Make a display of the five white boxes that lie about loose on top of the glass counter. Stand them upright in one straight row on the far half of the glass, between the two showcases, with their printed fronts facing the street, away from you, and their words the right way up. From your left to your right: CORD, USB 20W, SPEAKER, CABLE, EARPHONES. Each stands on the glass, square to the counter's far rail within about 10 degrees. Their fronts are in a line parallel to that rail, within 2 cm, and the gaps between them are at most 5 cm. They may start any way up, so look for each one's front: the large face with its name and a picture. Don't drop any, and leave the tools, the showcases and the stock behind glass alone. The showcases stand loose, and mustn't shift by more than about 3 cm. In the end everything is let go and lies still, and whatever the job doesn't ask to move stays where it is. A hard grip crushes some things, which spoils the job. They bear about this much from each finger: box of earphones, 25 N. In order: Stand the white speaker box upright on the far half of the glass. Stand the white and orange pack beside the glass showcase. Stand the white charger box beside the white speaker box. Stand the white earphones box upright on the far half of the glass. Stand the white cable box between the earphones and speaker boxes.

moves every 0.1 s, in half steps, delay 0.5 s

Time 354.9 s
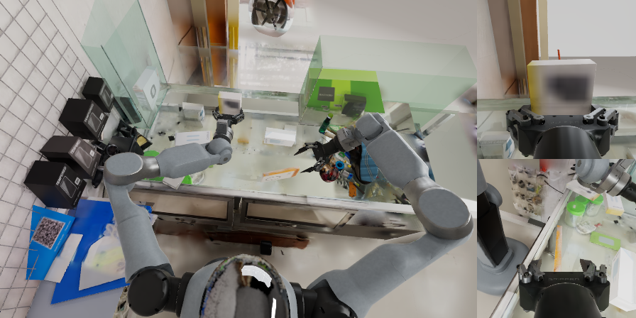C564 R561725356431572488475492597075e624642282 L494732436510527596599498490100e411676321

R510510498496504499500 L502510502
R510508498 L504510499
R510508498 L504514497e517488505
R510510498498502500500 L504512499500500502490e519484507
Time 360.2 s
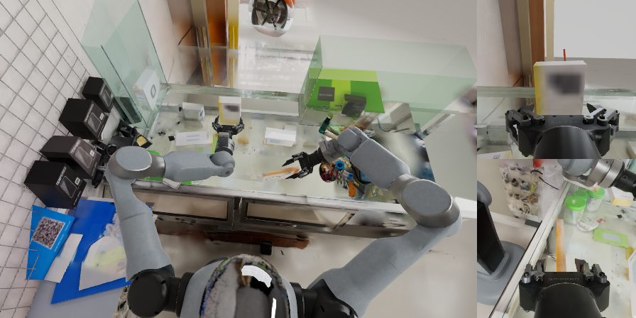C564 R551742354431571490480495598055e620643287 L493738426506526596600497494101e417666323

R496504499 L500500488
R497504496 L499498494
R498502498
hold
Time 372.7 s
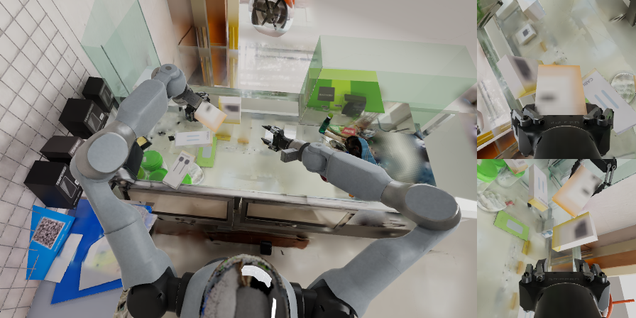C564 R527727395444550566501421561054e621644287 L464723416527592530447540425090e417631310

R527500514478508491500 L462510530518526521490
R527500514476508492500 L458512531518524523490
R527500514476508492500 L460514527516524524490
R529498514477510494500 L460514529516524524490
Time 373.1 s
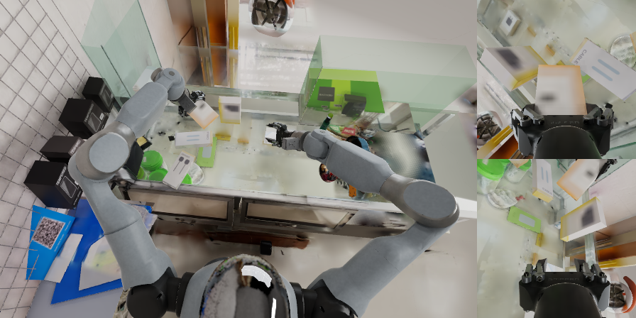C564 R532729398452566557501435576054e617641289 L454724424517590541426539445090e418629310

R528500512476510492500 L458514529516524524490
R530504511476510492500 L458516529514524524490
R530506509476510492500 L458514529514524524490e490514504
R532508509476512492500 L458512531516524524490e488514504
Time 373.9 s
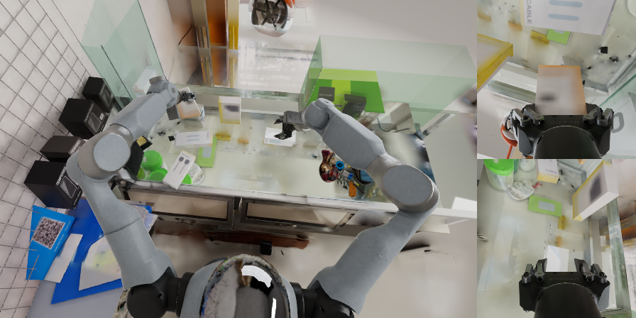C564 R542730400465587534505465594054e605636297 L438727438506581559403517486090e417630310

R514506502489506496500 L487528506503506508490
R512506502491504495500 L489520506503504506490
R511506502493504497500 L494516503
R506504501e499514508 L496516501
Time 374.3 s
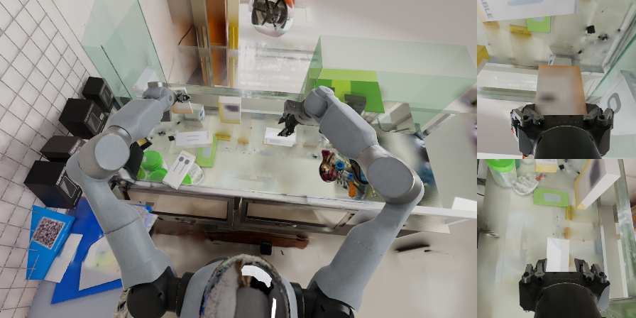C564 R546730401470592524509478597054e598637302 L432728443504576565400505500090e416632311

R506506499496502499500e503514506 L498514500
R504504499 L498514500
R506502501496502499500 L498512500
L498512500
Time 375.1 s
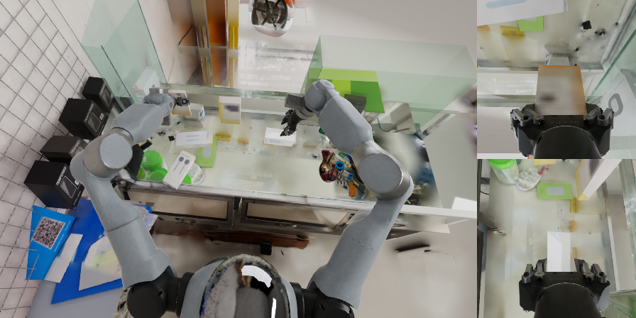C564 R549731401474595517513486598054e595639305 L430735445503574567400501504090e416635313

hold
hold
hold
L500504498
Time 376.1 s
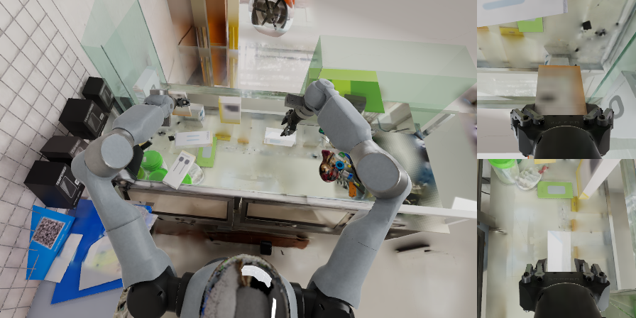C564 R549731401474595516513487598054e594640305 L430736445503574567400500504090e416636313

L502510500
L500500500
hold
hold
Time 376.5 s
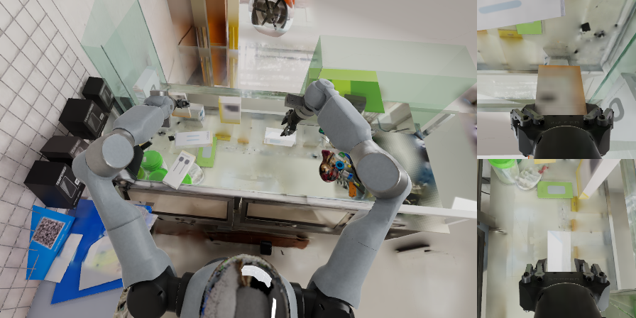C564 R549731401474595516513487598054e594640305 L430738444503575566400500505090e416637314

hold
hold
R500506500498500498539 L502500500502500500514
R498512500500500498539 L502500500502500500512
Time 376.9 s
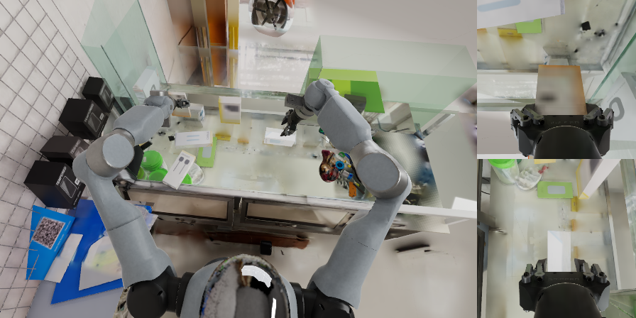C564 R549731401474595516513487598054e594640305 L429738445503574567400500505090e416637314

R496514503500500500529 L500500498500500500511
R496514501500500500510 L496496501
R494524503 L498494500
R490530504 L500496498
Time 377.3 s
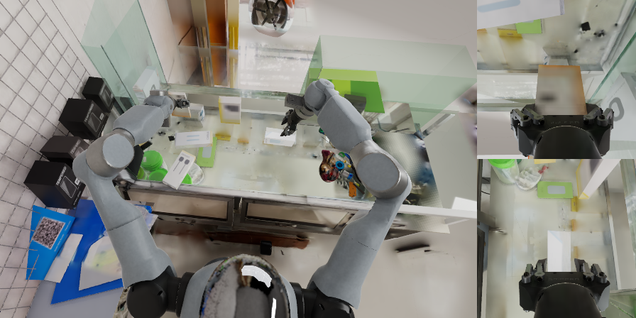C564 R549731401474595516513487598054e594640305 L429738445503575567400500505090e416637314

R488538502 L499492492
R488536502e504528512 L498488486
R486536504e504532512 L500484486
R485532506 L501486484
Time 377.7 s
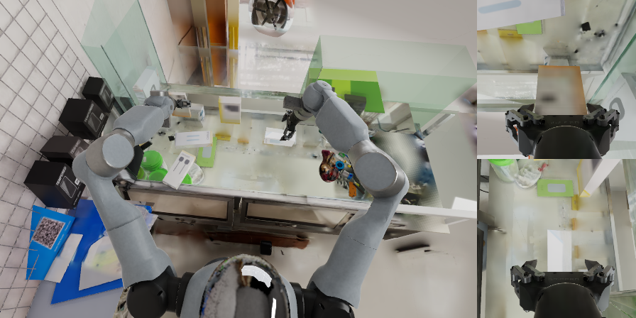C564 R549734401475596516513487598093e593641307 L430738444503574567400500505101e416637313

R489532508 L501484482
R487532508 L499482482
R491518506 L500490488
R492508503 L500490486
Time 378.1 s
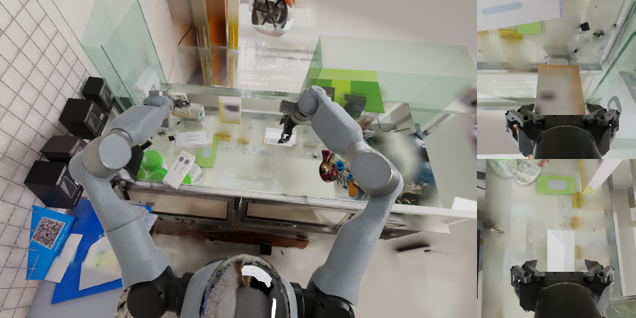C564 R547742402476596515513487598093e593645309 L429736443503574567400500505101e415635312

R495502505 L499488482
R494504503 L499484484
R494502503 L502490486
R494500503e506512501 L500494488
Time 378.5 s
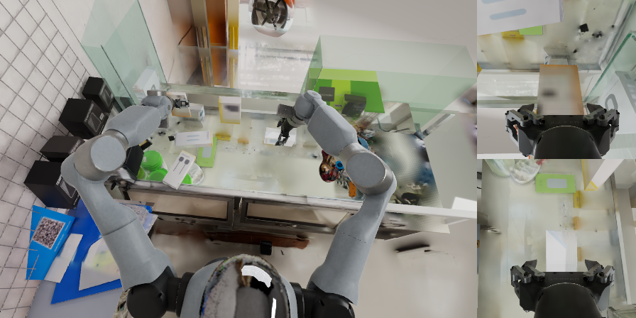C564 R546748403476596515513488598093e592650310 L429732440503574567400500505101e414632309

R494500503e508514501 L500494490
R494502501 L498494490
R496502503 L498494490
R498502502 L499494492
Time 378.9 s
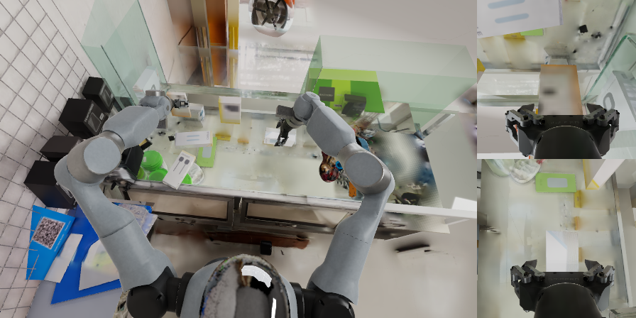C564 R545750403476596515513488598093e592651311 L429729437503574567400500505101e412629307

R496502503 L501496492
R496500503 L501498494
R496498503 L499502496
R496496503 L499502496
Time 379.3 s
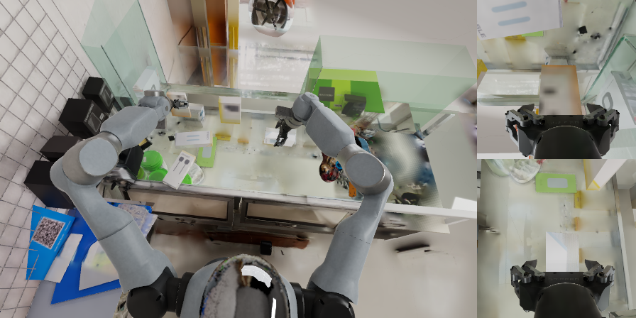C564 R544751403476596515513488598093e593653311 L429728436503574567400500505101e412628305

R496496503
R496498501
hold
hold
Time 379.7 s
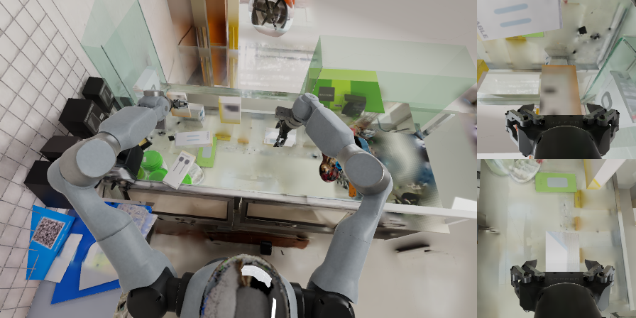C564 R545752403476596515513488598093e593653312 L429726435503574567400500505101e411627304

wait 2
R500500500500498500460
R500500500500500500460
R500500500500500500460
R500500500500500500460
R500498500500500500460
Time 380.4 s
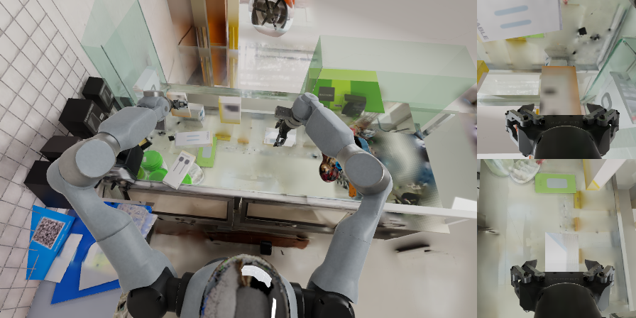C564 R544752404475596515513487598093e593653312 L429727434503574567400500505101e411627304

R500498500500500500460
R500500500500500500460
hold
hold
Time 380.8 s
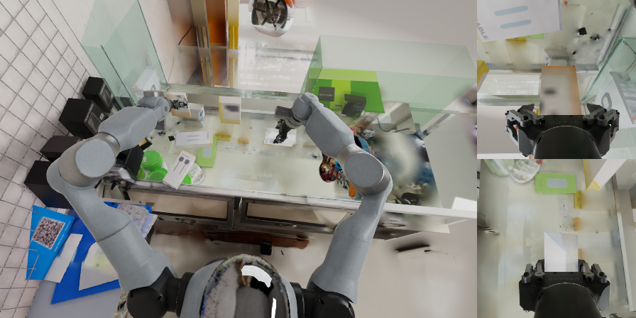C564 R544752404476596515513487598054e593653312 L429727434503574567400500505101e411627304

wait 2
R500488500 L501496496500502500500
R500478500 L505492491500504498500
R496458503504496499490 L508488489500506498500
R492446503506494501490 L508490487498506498500
R478456503516484499490 L510490486498506498500
R466474503522476499490 L508490487500506500500
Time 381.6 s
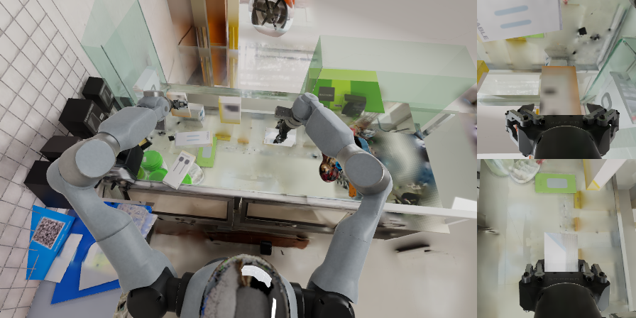C564 R544752403475596515513488598054e593653311 L429727434503574567400500505101e411627304

R455488495524472496490 L511486482500508500500
R455488497526472496490 L515484477498510498500
R453488495528470498490e526494484 L514480475497512496500
R452488493528470498490e528498483 L514480475498512498500
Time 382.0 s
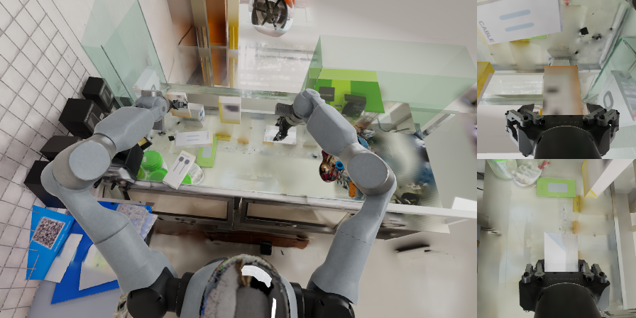C564 R543744404475595518509484598054e593649310 L431724432506574566400501508101e409625301

R450490492526472500490 L514480473498510498500
R450488492526472498490 L518478475500512498500
R452488491528472498490 L516480473500512498500
R452488491528472498490 L518482473497512496500
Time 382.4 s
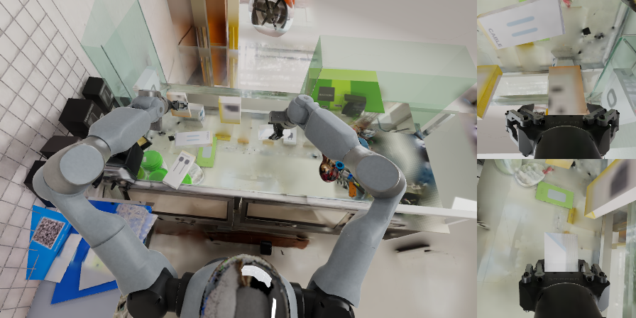C564 R535742404473592530489466594054e597645307 L433721429511575566401502515101e407623298

R456492489528472498490 L522480472497512496500
R456490491528472498490 L518478475500510498500
R456490489528474498490 L520480473500510498500
R454490491528474498490 L520482473498512498500
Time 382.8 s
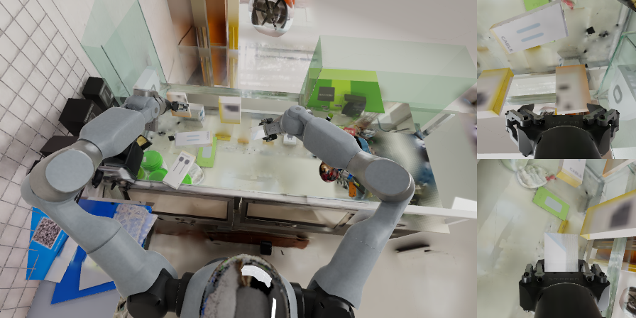C564 R525740403467585542471449581054e600645304 L436716424517575564403503522101e404621293

R454490489528472498490 L520482474498512498500
R456490491528474496490 L523482476500512498500
R456492491526474496490 L524484476500512498500
R452490491528472498490 L526486476498510498500
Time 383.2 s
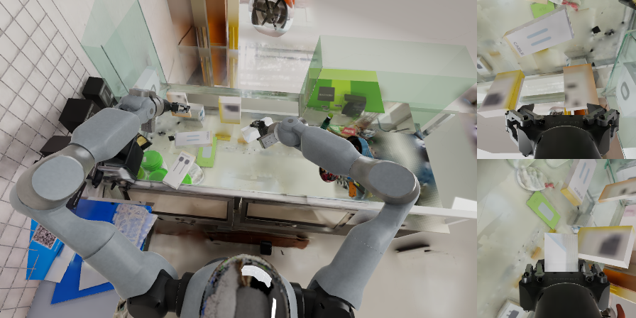C564 R516737402459576551456435561054e602644303 L439712419523574563405505530101e402619289

R450490494528472498490 L526484476498510498500
R452496489526474498490 L529484477500512498500
R450494492528474498490e492516511 L529484477500512498500
R451494496528474498490 L529486477500512498500e511486490
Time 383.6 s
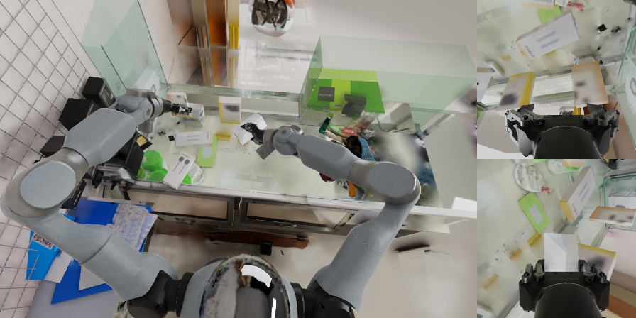C564 R508735401451567557446426540054e602644303 L443708415529574560407506537101e400618285

R449492498528474498490 L531484479500512498500e513484492
R450488502528474498490 L529488481500510500500
R452492504528476498490 L529488481500510500500
R452490504530476497490 L533488479500512498500
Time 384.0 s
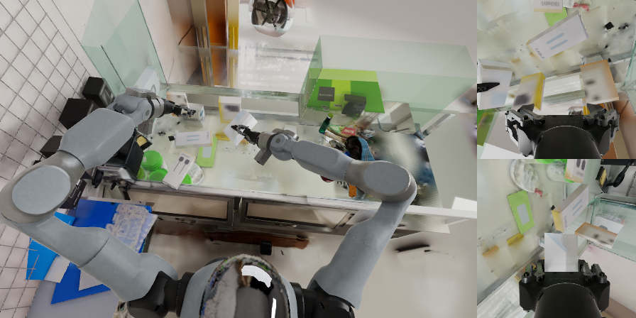C564 R498732400441555559439422513054e601644304 L448705411534574558410507544101e399617282

R452490502530474497490 L533486480500510498500
R452490504530474497490e481528519 L529488481498510498500e511488494
R457492507528476498490e483532519 L524490484498508500500e514486496
R459488507524480500490 L513492492500506502500
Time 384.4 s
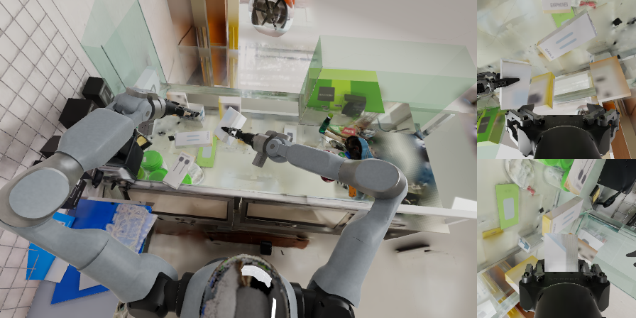C564 R486730399429543556438424481054e597647307 L454702406540574555414509551101e400614280

R469488507518486499490 L509496492
R474490504516488499490 L509498492
R478494503514488500490e495522509 L509498494500502500500
R482498503512490498490e499526506 L510498496
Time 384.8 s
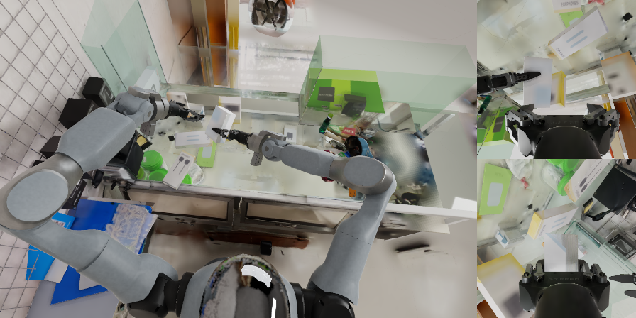C564 R478729398421535551442431457054e593650311 L460700402545573551418510556101e401613279

R484492503508492501490 L510496496500504500500
R488490502508494501490 L510496496e514490500
R488494502506496501490 L506496499e514488500
R488496500506496501490 L506496497
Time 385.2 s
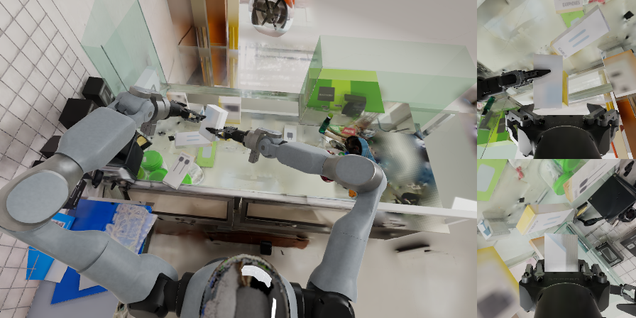C564 R470727399415528544448440440054e589654313 L462699401545574550419510558101e402612278

R490496502508494501490e505520503 L509496494500502498500
R490496502508494499490e507522503 L511496494500504500500
R492494503 L509498494
R496494503 L508498497
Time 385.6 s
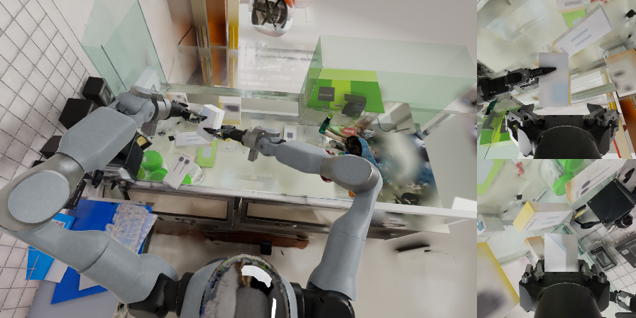C564 R468726399413527541451443434054e588657314 L463698400546573550420510560101e403612278

R498496502 L506498499
L504498499
hold
hold
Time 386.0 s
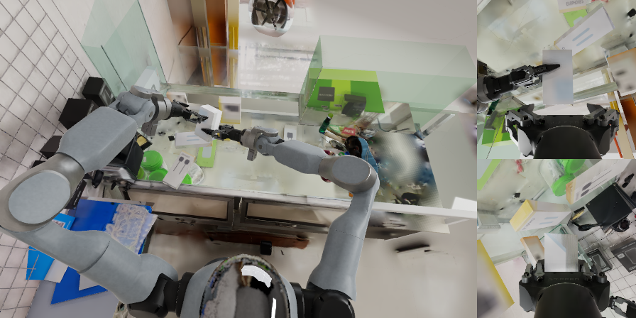C564 R466726399412525539453447429054e588660315 L464698400547573549421510560101e403611278

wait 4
L508510509
L515522516500500498500
L524540526
L527548532
L522536523
L515528520
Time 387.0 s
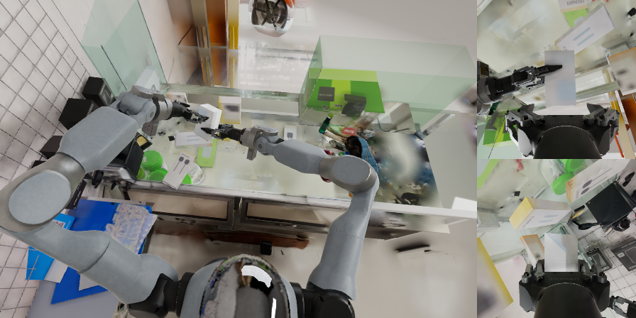C564 R466726399412525540453447429054e588660315 L465698399547573549421510561101e404611279

L516524522
L515528518
L513520516
L508516515
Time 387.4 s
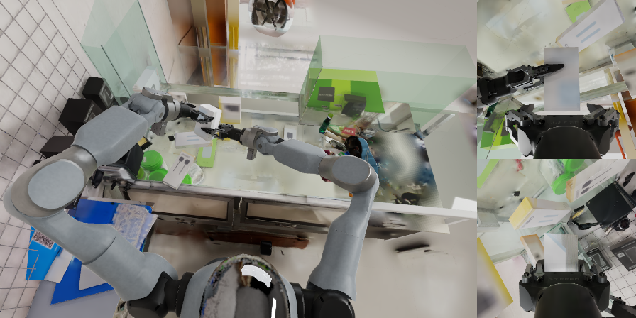C564 R466725399412525540453447429054e588660315 L470705404548573548422511561101e407613285

L508514511
L506512509
L508512509
L506510509
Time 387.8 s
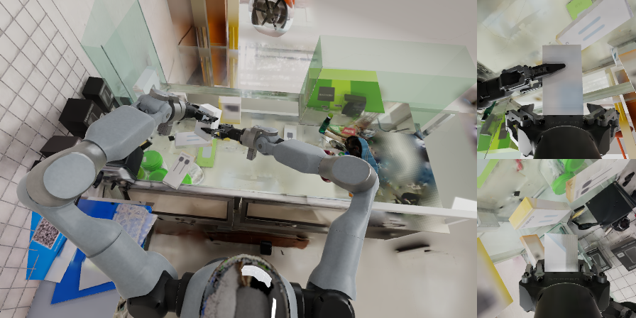C564 R466725399412525540453447429054e588660315 L473710407548573549422511561101e409615290

L506512509
L503508508
L501504504
hold
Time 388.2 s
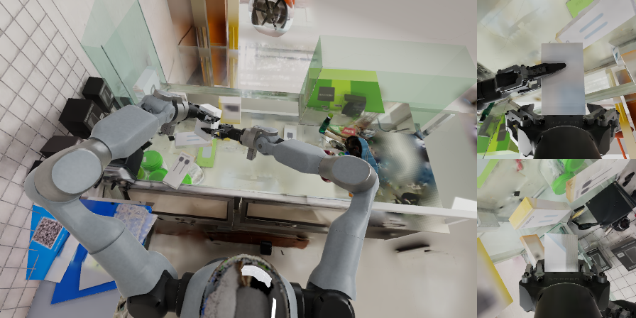C564 R466725399412525540453447429054e588660315 L475712409548573549422511561101e411616293

hold
hold
L500500502500500498460
L500500500500500498460
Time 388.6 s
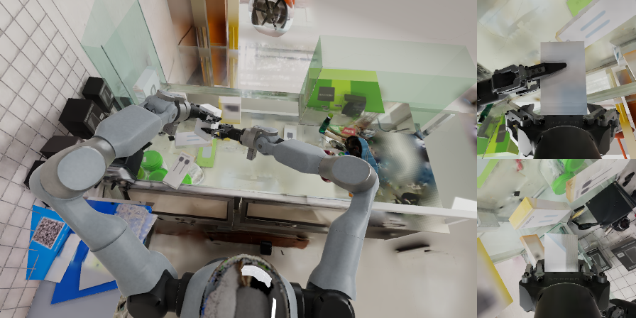C564 R466725399412525540453447429054e588660315 L476714410548573548422511561101e412617295

L500500500500500498460
L500500498500500498460
L502500498500500500460
L502502498500500500460
L502502498500500500460
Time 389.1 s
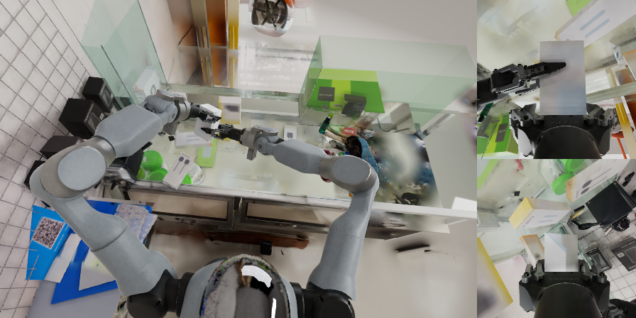C564 R466726399412525540453447429054e588660315 L476714411548573549422511561084e412617295

hold
hold
hold
hold
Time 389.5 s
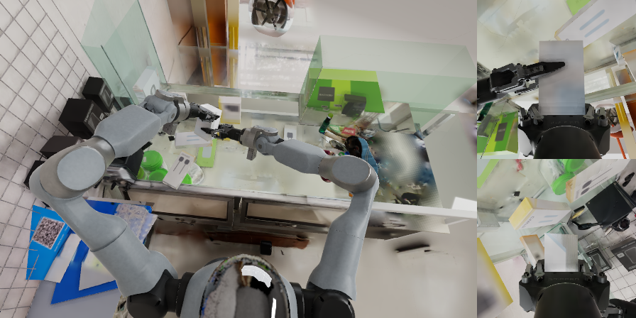C564 R465726399412525539453447429054e588660315 L476714411548573549421511561073e411617295

R502500500500500502539
R502500500500500502539
R515496494500500500535
R529496489500500498516 L498496502
R549490480e551494478 L498496502
R564488472e564492470 L498498502
R544490481
